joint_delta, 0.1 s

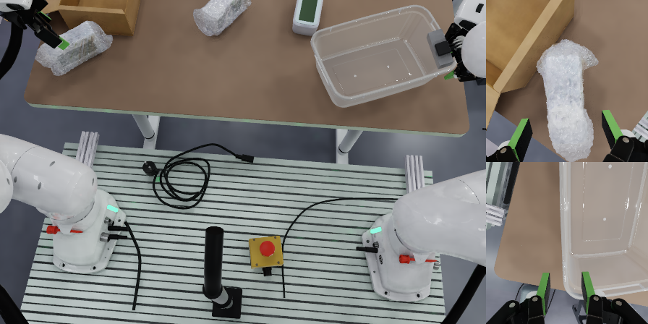R joints 20 -42 -33 -158 -20 129 -105, 373 -462 137, 16 7 -98, 91 38 18, 43. L joints -15 -33 36 -154 3 135 66, 401 503 110, 20 -23 -95, -74 -67 0, 88. Camera -217 -9 948, 35 2 -94, 8 -100 1

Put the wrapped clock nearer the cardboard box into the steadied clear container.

R502514492490496525500501 L490517510490494527507500
